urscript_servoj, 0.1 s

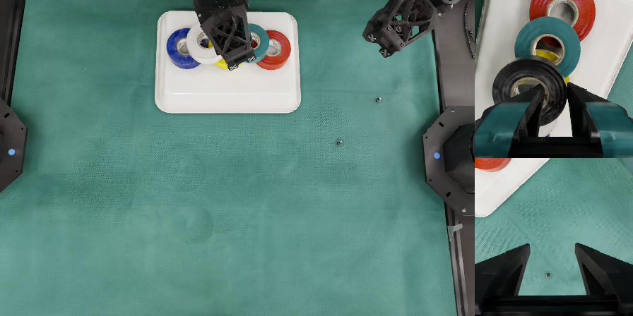R joints -40 -21 41 0 49 -1, 194 -239 165, 22 25 -94, 77 -64 1, 40. L joints 21 23 -5 0 56 0, 186 -7 113, 10 -25 -96, -93 -36 0, 22. Camera -131 3 678, 19 -3 -98, 1 -100 3
servoj([-0.6938, -0.3695, 0.7152, -0.0048, 0.8623, -0.0110]) # right
rq_move(111) # right
servoj([0.3673, 0.3967, -0.0816, 0.0045, 0.9763, 0.0026]) # left
rq_move(175) # left

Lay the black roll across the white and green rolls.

rq_move(109) # right
servoj([0.3655, 0.4188, -0.0749, 0.0029, 0.9708, 0.0070]) # left
rq_move(229) # left
